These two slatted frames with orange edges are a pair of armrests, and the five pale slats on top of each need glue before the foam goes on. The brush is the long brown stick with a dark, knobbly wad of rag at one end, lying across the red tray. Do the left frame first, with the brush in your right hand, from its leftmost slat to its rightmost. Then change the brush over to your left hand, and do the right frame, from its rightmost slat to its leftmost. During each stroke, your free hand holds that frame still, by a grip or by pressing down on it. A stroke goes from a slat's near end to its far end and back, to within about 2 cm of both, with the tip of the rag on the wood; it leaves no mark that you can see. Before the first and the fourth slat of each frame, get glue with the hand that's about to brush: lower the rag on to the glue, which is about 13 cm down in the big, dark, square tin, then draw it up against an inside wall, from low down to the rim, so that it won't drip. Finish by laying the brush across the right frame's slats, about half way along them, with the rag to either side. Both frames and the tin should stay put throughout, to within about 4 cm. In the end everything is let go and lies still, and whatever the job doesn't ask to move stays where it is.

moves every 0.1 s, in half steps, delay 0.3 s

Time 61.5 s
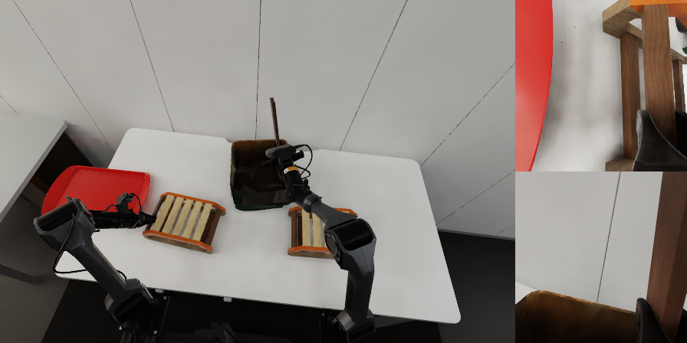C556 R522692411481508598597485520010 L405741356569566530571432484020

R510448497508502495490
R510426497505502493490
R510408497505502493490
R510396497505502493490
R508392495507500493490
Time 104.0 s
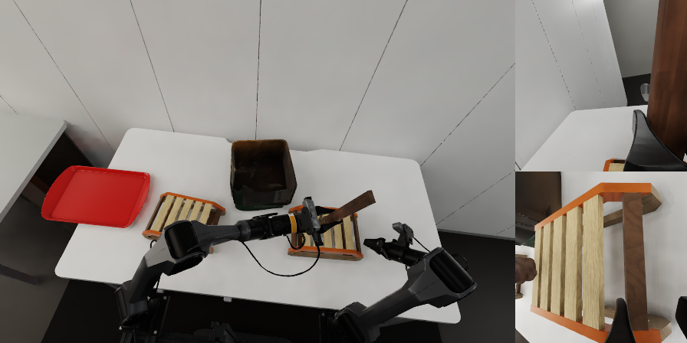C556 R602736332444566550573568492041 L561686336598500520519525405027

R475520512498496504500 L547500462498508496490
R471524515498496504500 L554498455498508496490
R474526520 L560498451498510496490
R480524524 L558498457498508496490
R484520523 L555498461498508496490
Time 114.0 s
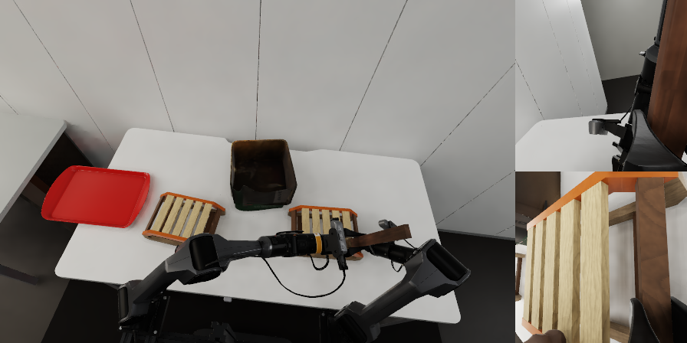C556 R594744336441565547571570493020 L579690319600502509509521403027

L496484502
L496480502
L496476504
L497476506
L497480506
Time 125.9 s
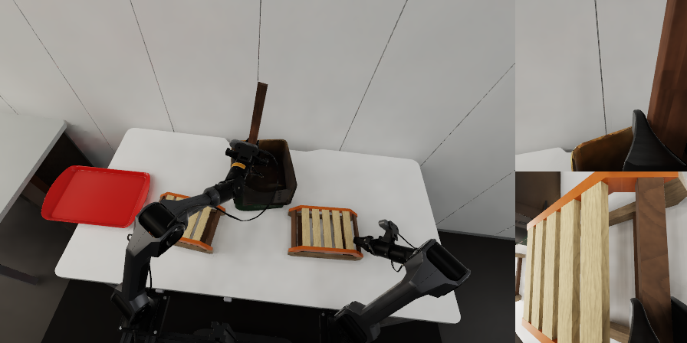C556 R594744336441565547571570493020 L498688407526512596596505473027

L500554498
L502542496
L503518494
L503514494
L503496492500498502490
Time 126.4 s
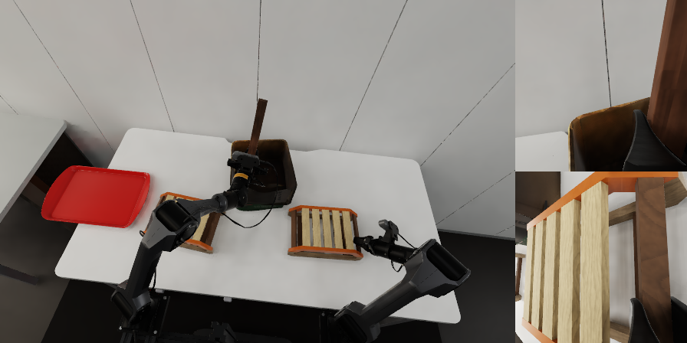C556 R594744336441565547571570493020 L497702408521512597597507478027

L503476490500498504490
L487480485503494512490
L470482483505490516490
L458488482507490513490
L450490484507490511490
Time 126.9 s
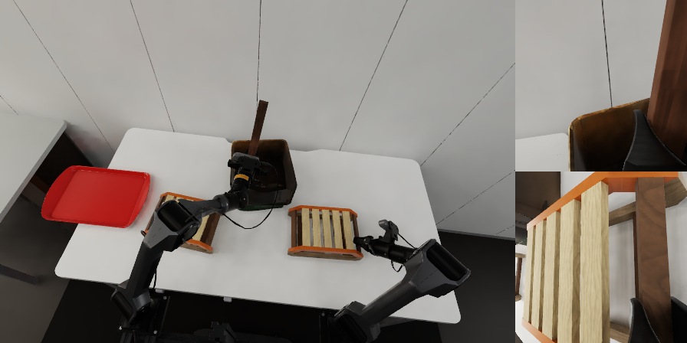C556 R594744336441565547571570493020 L497702407520511597597509479027

L463486489507494505490
L473480494506496501490
L482464498506498501490
L482450500506498501490
L484428499506498503490
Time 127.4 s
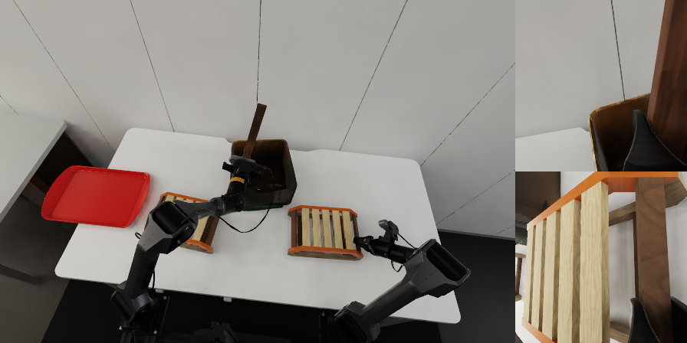C556 R594744336441565547571570493020 L492702404515512598597516483027

L484416499504496504490
L486406499
L486400501
L488400499
L490404499
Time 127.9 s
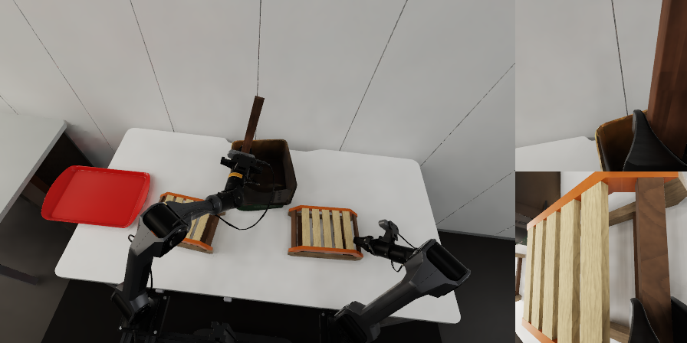C556 R594744336441565547571570493020 L491692404515510598597516483027

L490410499
L490416499
L492424499
L496432496
L518448474504512500490
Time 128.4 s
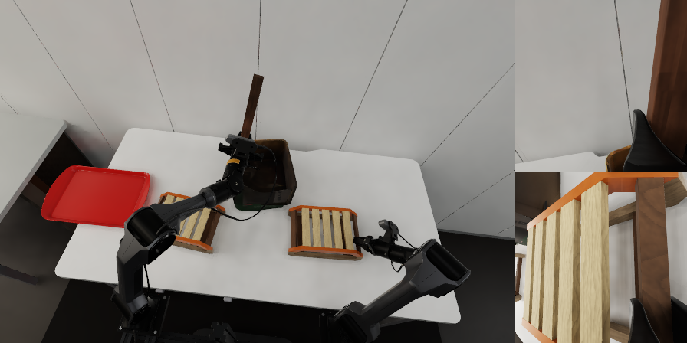C556 R594744336441565547571570493020 L491674404514510599597517484027

L540460450508522497490
L547470442510526495490
L560482430510532497490
L562490426508534497490
L558494429506532497490
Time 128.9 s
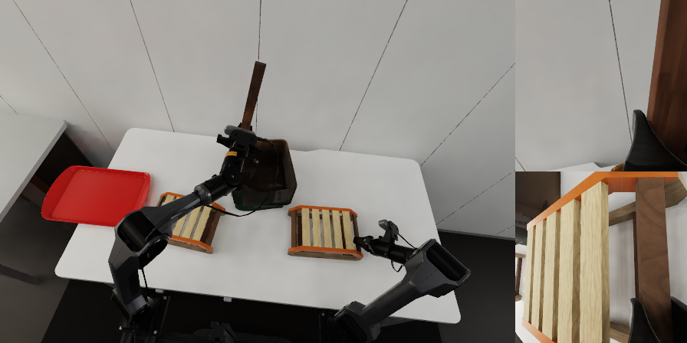C556 R594744336441565547571570493020 L492663401519507598596518480027

L558496429506534497490
L560498427506534497490
L556500429506532497490
L558502427504532498490
L558502425504534498490
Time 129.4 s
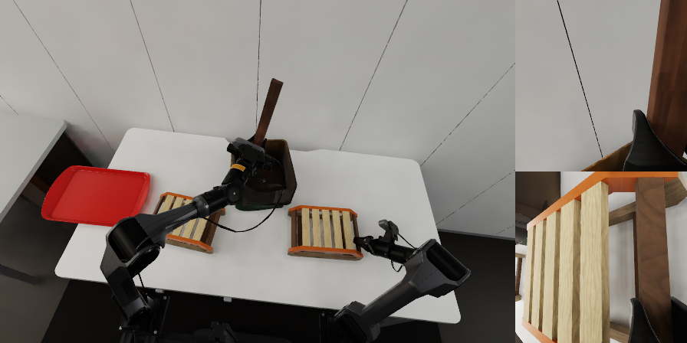C556 R594744336441565547571570493020 L504662388540503592590518461027

L554502429504532500490
L556498427504534500490
L556494425506534497490
L552494427504532498490
L554494427504532498490
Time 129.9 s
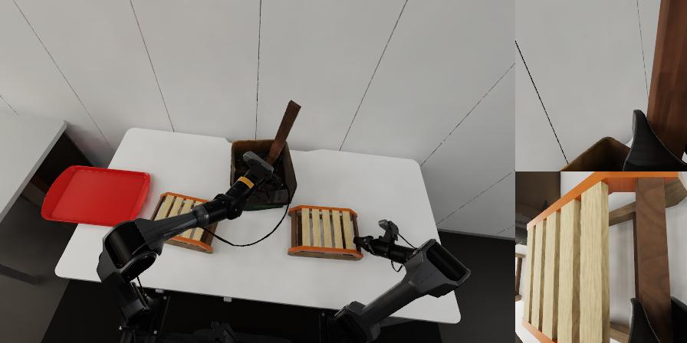C556 R594744336441565547571570493020 L515664375559501581579520442027

L556492425506534497490
L552494429504532498490
L554506431504532498490
L556518431502532500490
L556524433502532500490
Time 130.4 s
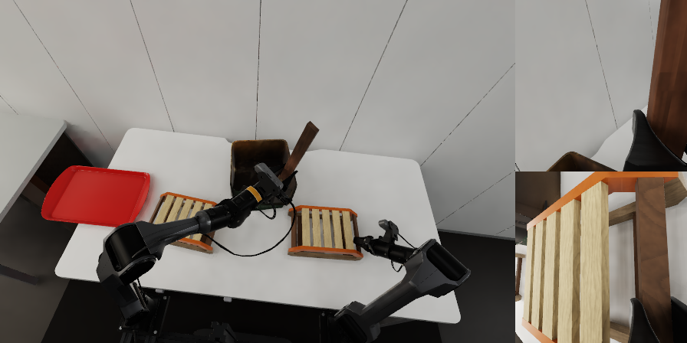C556 R594744336441565547571570493020 L526664362575499566564522427027

L558530433502532500490
L559532435502534500490
L559532435502534500490
L559534435500534498490
L556536433500534498490
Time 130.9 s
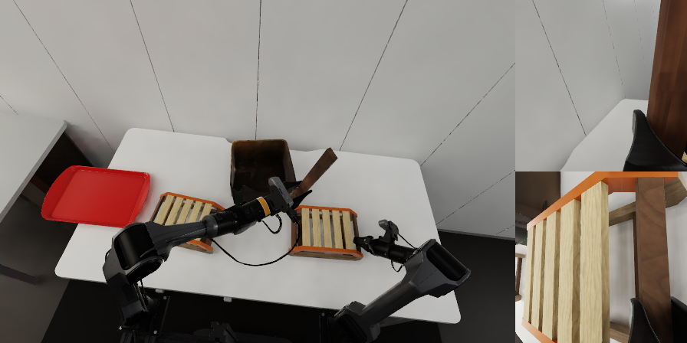C556 R594744336441565547571570493020 L537670350588501548547524415027

L553534437500530498490
L538520451500524498490
L530516457500520496490
L525512462498518496490
L525510464498518496490
